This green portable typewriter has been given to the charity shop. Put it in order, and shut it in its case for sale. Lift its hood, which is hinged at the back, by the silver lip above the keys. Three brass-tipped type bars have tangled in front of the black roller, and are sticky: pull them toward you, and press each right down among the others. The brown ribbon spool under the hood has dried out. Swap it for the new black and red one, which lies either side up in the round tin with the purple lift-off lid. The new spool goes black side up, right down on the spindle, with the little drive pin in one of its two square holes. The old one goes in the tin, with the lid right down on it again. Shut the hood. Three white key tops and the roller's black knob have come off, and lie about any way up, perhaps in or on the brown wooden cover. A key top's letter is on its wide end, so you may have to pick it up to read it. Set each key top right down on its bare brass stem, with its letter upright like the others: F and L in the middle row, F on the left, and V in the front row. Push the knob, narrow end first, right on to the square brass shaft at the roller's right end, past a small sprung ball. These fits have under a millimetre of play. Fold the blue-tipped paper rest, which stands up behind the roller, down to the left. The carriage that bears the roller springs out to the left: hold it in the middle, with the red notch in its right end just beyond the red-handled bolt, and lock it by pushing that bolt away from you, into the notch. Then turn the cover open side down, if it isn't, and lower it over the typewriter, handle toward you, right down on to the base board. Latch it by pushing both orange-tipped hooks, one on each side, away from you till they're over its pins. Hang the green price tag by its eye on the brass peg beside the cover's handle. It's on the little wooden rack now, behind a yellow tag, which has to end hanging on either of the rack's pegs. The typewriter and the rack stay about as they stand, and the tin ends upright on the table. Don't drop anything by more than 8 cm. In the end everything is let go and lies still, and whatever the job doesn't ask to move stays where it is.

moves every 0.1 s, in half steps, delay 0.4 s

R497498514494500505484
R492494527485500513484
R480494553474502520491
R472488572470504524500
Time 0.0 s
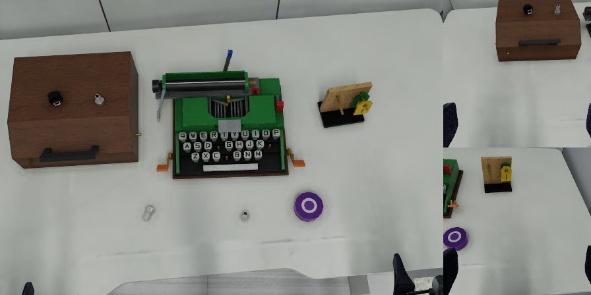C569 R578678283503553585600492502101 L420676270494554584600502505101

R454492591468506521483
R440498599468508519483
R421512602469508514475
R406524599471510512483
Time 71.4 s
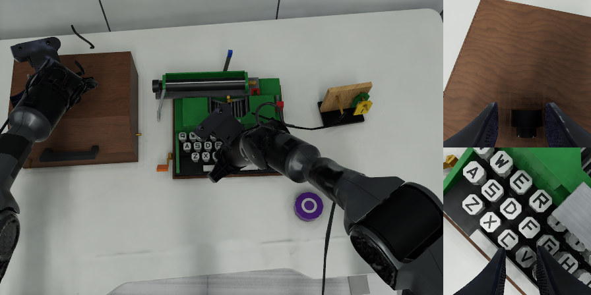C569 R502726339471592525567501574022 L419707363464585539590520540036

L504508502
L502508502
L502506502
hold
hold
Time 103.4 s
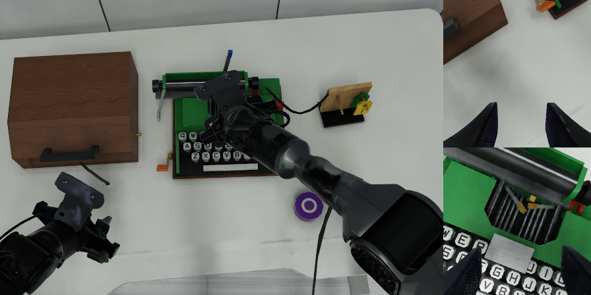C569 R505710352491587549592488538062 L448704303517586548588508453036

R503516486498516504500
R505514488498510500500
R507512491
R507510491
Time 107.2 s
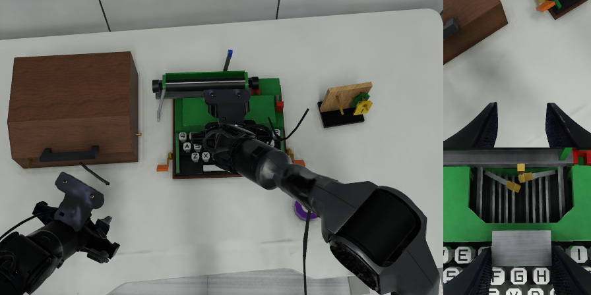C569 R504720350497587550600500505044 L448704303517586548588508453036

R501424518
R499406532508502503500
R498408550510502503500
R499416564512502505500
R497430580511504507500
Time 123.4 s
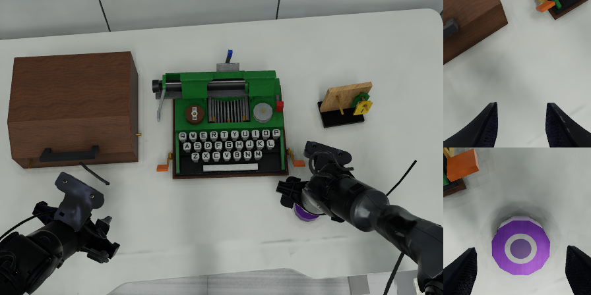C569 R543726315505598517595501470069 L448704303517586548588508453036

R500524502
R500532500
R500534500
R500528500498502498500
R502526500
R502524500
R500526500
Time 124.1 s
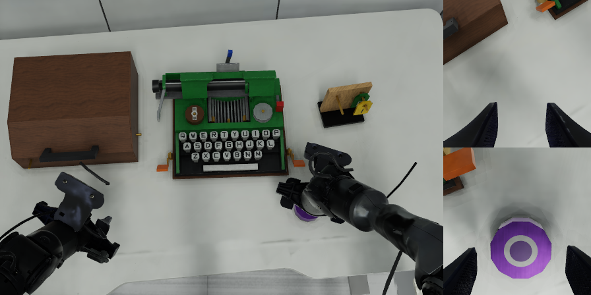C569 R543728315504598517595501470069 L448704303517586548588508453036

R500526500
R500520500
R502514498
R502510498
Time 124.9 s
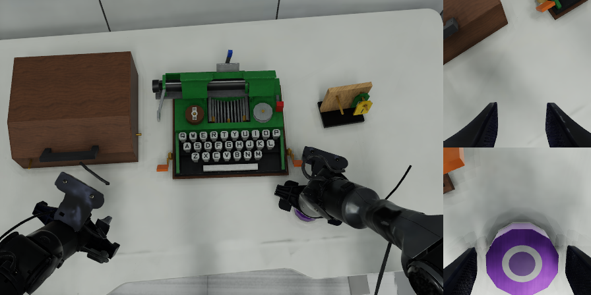C569 R543733315505599517595501469069 L448704303517586548588508453036

R500504500
hold
hold
R498500500500500500492
R500500500500500500492
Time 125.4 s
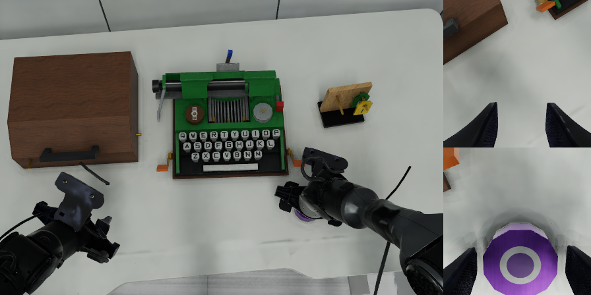C569 R544734315505599516595500469069 L448704303517586548588508453036

R500500500500500500485
R500500500500500500485
R500500500500500500486
R500500500500500500490
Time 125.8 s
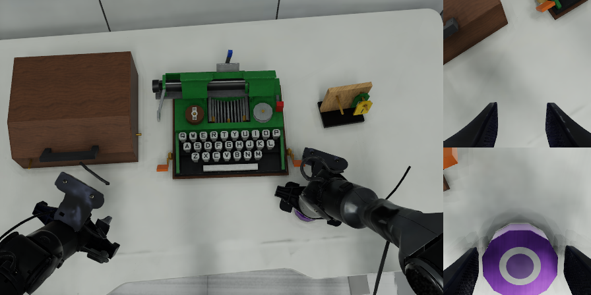C569 R544734315505599516595500469065 L448704303517586548588508453036

R500500500500500500492
R500500500500500500492
hold
hold
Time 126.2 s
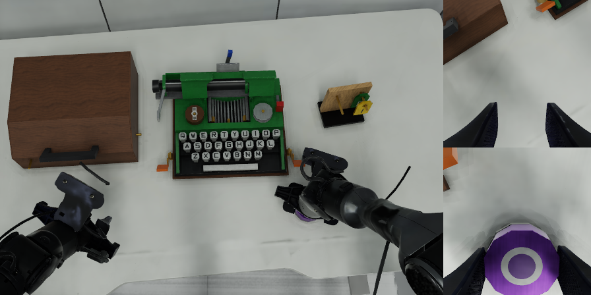C569 R544734315505599516595500469054 L448704303517586548588508453036

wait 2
R500480500
R498462500
R498452500
R498452502
R498462502
R496470502
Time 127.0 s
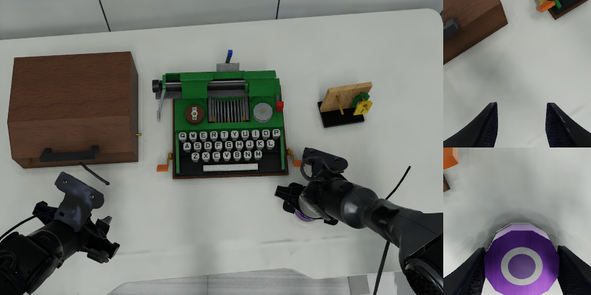C569 R544733315505599516595500469054 L448704303517586548588508453036

R518474505500504502490
R537476509500508502490
R563482513502514502490
R579490513502518500490
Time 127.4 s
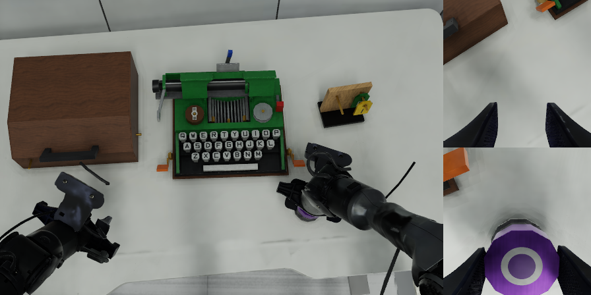C569 R544728315506599516595500468054 L448704303517586548588508453036

R580510509500520500490
R572524508500520500490
R552526508502514502490
R537524509502510500490
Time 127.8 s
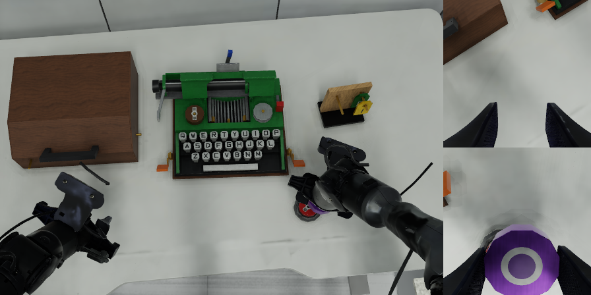C569 R551726317506598516593501463054 L448704303517586548588508453036

R526518506
R518512505502502500490
R510506503
R504502500
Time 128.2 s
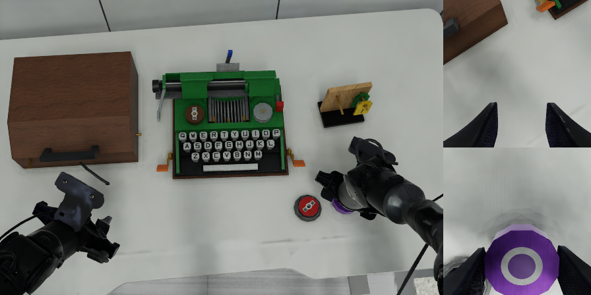C569 R562729317508599515588500452054 L448704303517586548588508453036

hold
hold
hold
hold
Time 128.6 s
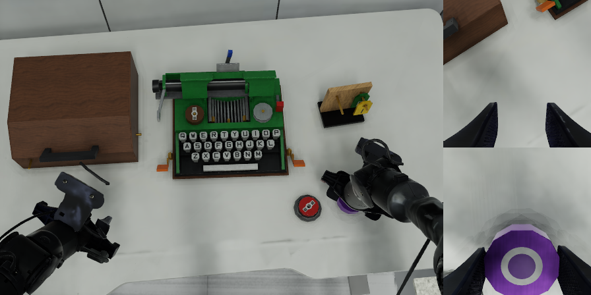C569 R564731318508598515587501450054 L448704303517586548588508453036

R502506500
R500512500
R500518500498500500490
R500520500
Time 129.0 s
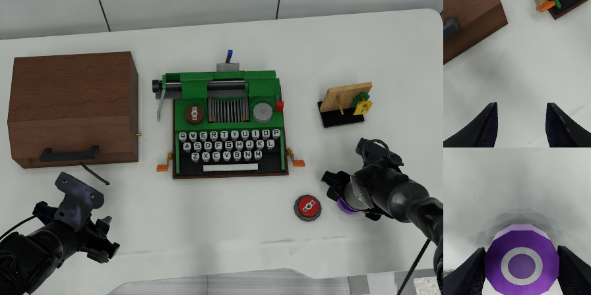C569 R564731318508599515587501451054 L448704303517586548588508453036

R500518500
R500518502
R500512500
R500506500
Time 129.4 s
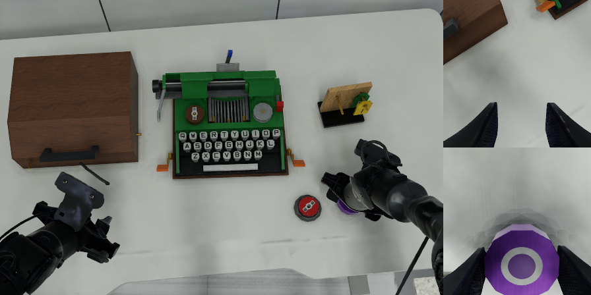C569 R564733318508599515588500452054 L448704303517586548588508453036

R500502500500504500517
R500502498500504500517
R500502498500504500512
hold
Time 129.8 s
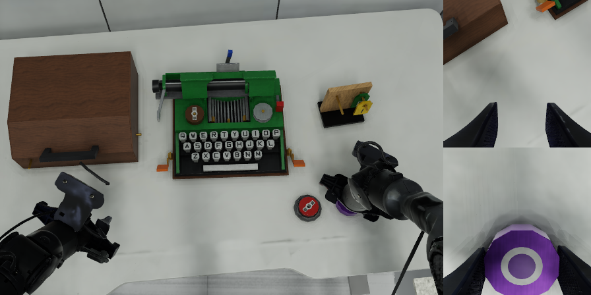C569 R564735318508599515588500452054 L448704303517586548588508453036

hold
hold
hold
hold
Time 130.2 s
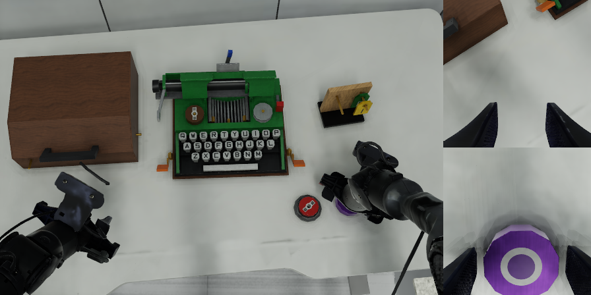C569 R565735318508599515587500451070 L448704303517586548588508453036

hold
hold
hold
R498480500500498500500 L515504517500500498515
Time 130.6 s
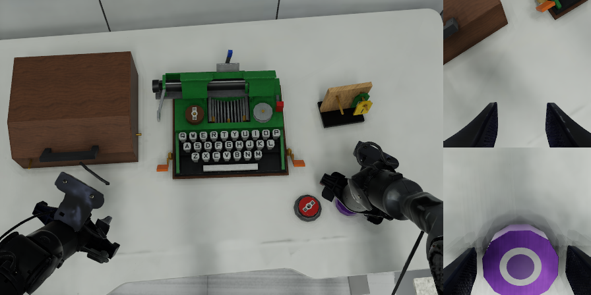C569 R565735318508599515587500451070 L448704303517586548588508453036

R496460500 L529506536500500498515
R484454499500484500492 L556510571500498496508
R468456499500472500492 L579510595
R448466498500454500486 L599512618502498494500
R436470497502442500489 L610516629500498494500
R428474494502434502494 L615518636501496492500
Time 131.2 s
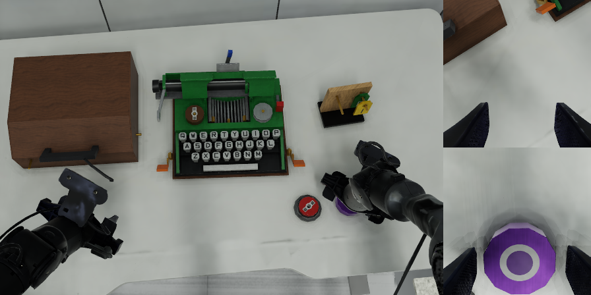C569 R565733318508599515587500451068 L450705305517587547588507454051

R426474494502432502500 L615518634501496492500
R432476496502440502500 L608518623500498494500
R438476497502446502500 L599518612498498496500
R454480498502460502500 L572518596496496496500
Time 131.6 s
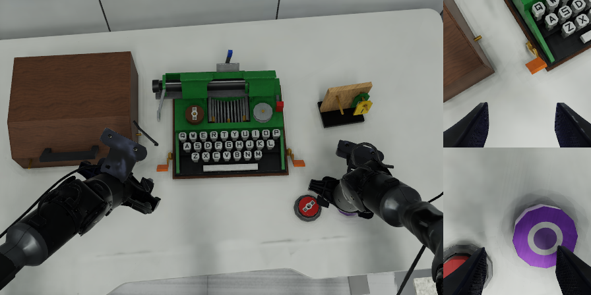C569 R557729316505599516597500474053 L465708324518587546589505456051

R464482499502468502500 L551518586494496498500
R474484502502480502500 L529516565494498498500
R480484502502486502500 L514512551
R486486505502492502500 L501510532
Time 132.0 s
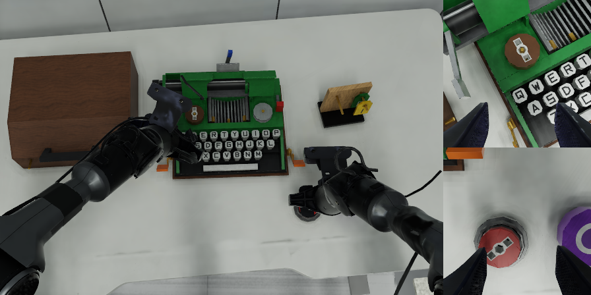C569 R547727315499599516600500507053 L482711346521585548590502457051

R490488503502494502500 L498508522
R490488505 L499506512
R492488505 L500504506
R492488505
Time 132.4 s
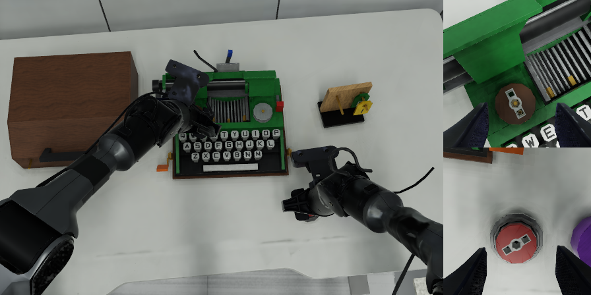C569 R544727314497599516598500518053 L488713357522585547591499458051

R494490503
R496492502
R498496502
hold
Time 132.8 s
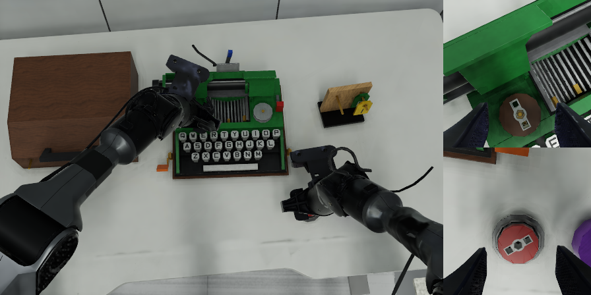C569 R544726315496599516598500520053 L488714359522586547591499458051

hold
hold
hold
R500514500
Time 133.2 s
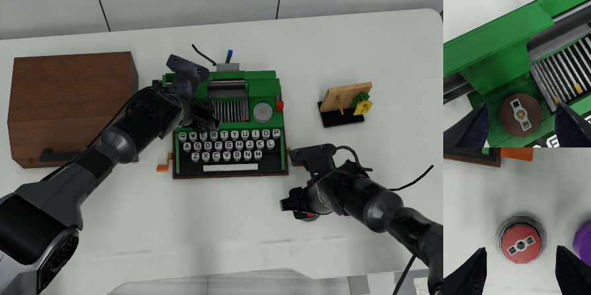C569 R543725315496599516598501520053 L488714359522586546591499458051

R502526500
R502534498
R504538496
R506534497
R506530497500500498500
R506528497
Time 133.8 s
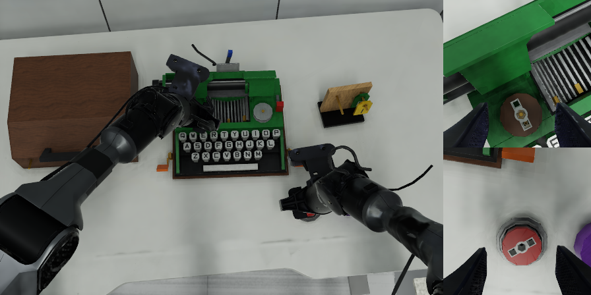C569 R543726315495599516598501520053 L488714359522586546591499458051

R506530497
R506530497
R504524496
R504516494
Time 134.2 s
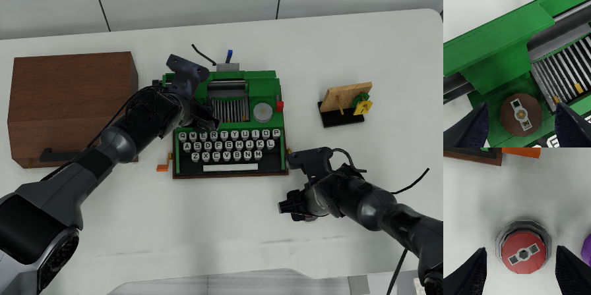C569 R543730315495599516598501521053 L488714359522586546591499458051

R506512495
R506512495
R506512495
R506512495
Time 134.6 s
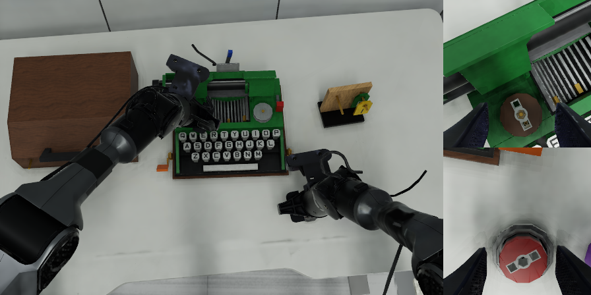C569 R543733316495598517598501521053 L488714359522586546591499458051

R504510494
R502506496
hold
hold
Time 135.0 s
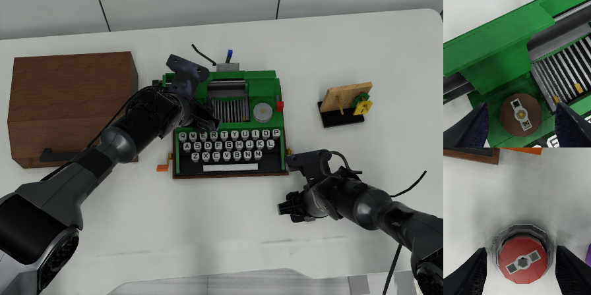C569 R543733315496598517598501521053 L488714359522586546591499458051

hold
R500500500500500500492
R500500500500500500492
R500500500500500500485
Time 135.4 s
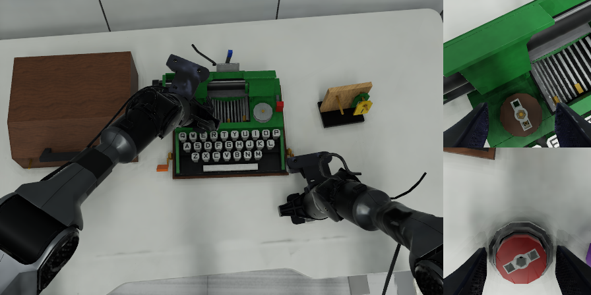C569 R543734315496599516598501521053 L488714359522586546591499458051

R500500500500500500485
R502500500500500500485
R502500500500500500488
R500500500500498500492
R500500498500498500492
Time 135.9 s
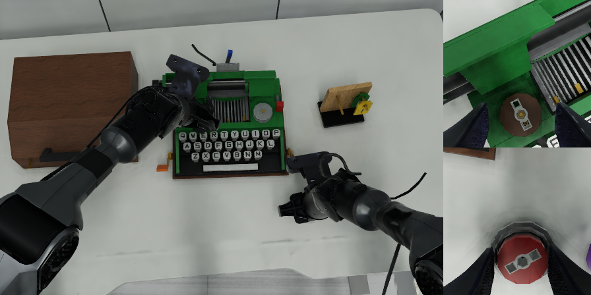C569 R543734315496599517598501521040 L488714359522586546591499458051

R500500500500500500492
hold
hold
hold
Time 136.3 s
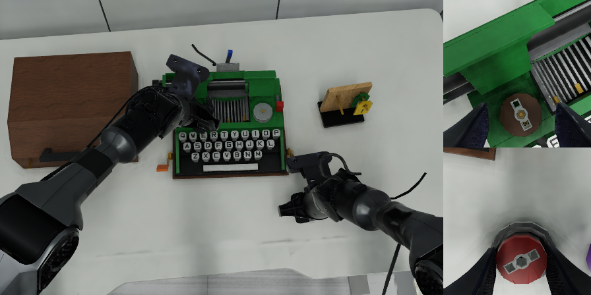C569 R543734315496599517598501521038 L488714359522586546591499458051

L500508500500504500500
L500516500500506500500
L500520500500508498500
L502522500502510498500
L500520500502508498500
L500522500
L500522500
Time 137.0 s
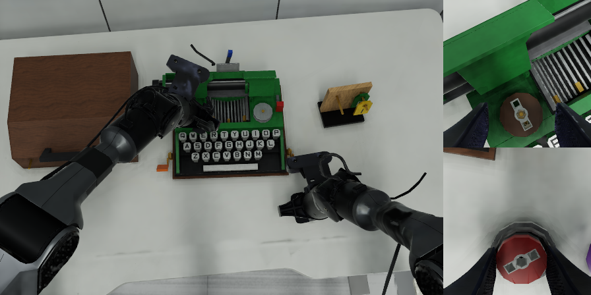C569 R543734315496599517598501521038 L488715359522586545590499457051

L500520498
L500516498
L500510498
L500508498
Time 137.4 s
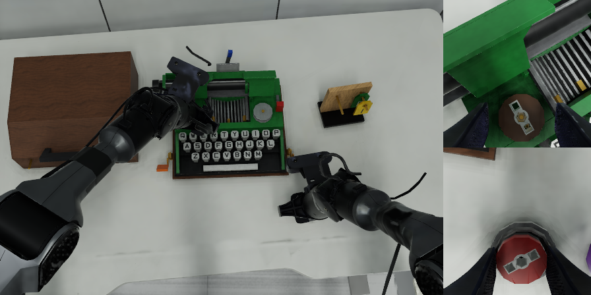C569 R543734315496599517598501521038 L488717359525586545588499453051

L498506498
L498506498
L500504498
hold
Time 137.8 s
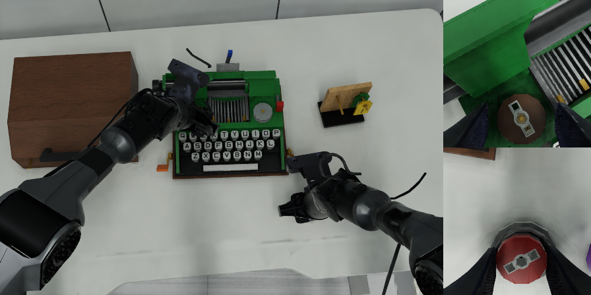C569 R543734315496599517598501521038 L488719359525586545588499453051

hold
L500500500500500502492
L500500500500500502492
L500500500500500502485
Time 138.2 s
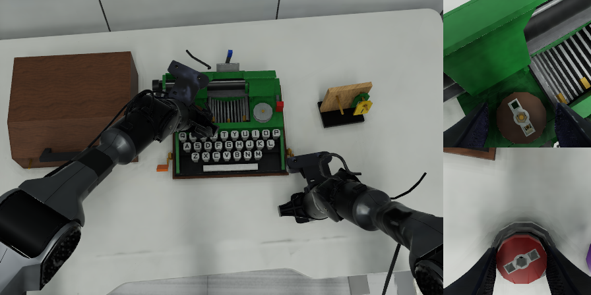C569 R543734315496599517598501521038 L488719359525586545588499453051

L498500500498500500485
L498500500498500500486
L500500500500500500487
L500500500500500500492
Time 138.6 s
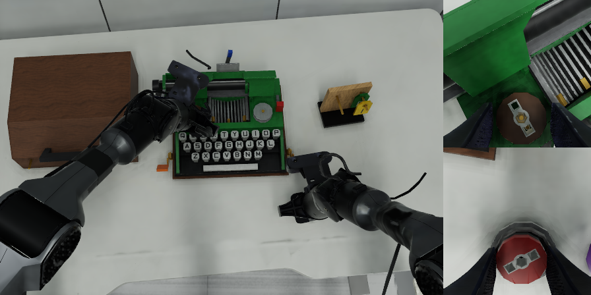C569 R543734315496599517598501521038 L488719359525586545588499453041

L500500500500500500492
L500500500500500502492
hold
hold
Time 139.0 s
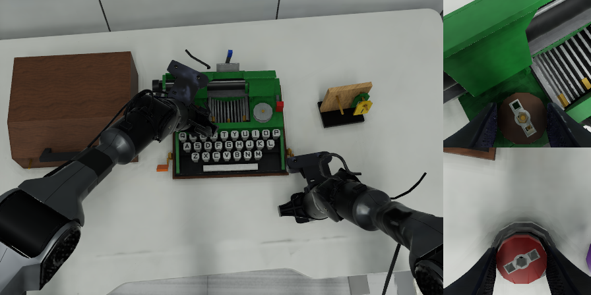C569 R543734315496599517598501521038 L488719359525586545588499453038

hold
R500480498 L500484500
R500458498 L500466500
R513442493502504500490 L500458498
R525432490506510500490 L500454498
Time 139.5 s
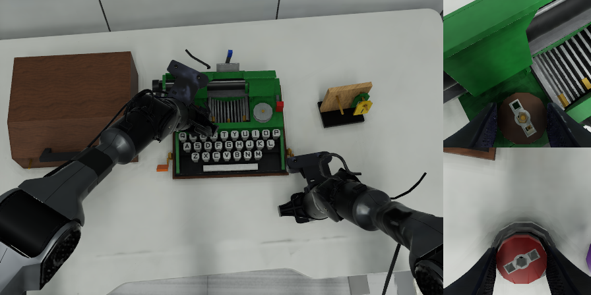C569 R543734315496599517598501521038 L488719359525586545588499453038

R546424482514518501490 L500458498
R567422471516526501490 L500462498
R587414461520534500490 L502470500
R600406456522538498490 L504476502
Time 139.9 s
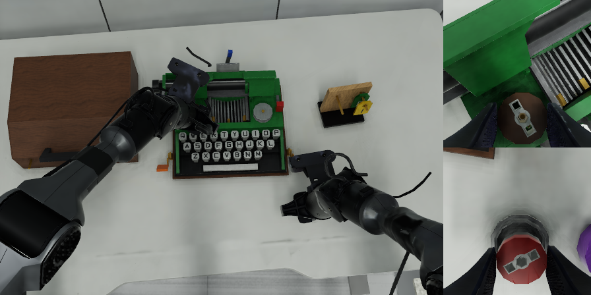C569 R545729314496598517598500520038 L488717359524587544588499453038

R604402454524540498490 L517480487
R604404454524540498490 L530484472504498496490
R594412458522536500490 L555492444502496496490
R583420461518532499490 L573500422502494496490
